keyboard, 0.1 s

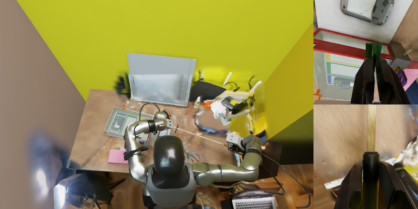R 405 1045 315, -23 97 9, 41 1 91, 18. L -34 1032 424, -18 98 -2, 2 -2 -100, 4. Camera 1156, -2 87 50, 100 2 0

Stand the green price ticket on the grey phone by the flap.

R> x18 L> d6 f3 w1 x4
